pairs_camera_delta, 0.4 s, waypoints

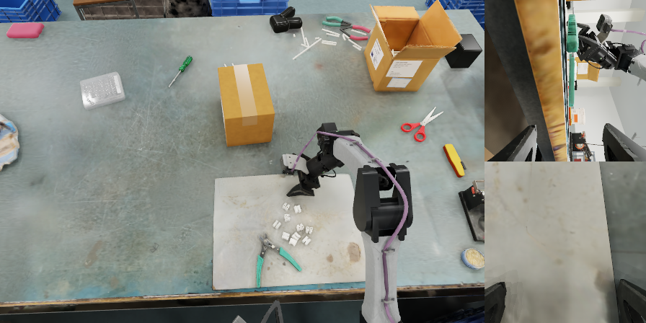R 148 66 944, -67 46 59, -6 -82 57, 80. L 86 382 772, 27 -82 50, 1 -52 -85, 47. Camera 862, -1 -51 -86

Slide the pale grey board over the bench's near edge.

R: position x=+12 y=+68 z=-17 rotation rx=-5.1 ry=+4.1 rz=-2.8 grip=-1 | L: position x=+0 y=+0 z=+0 rotation rx=-0.6 ry=-0.4 rz=-0.2 grip=-1
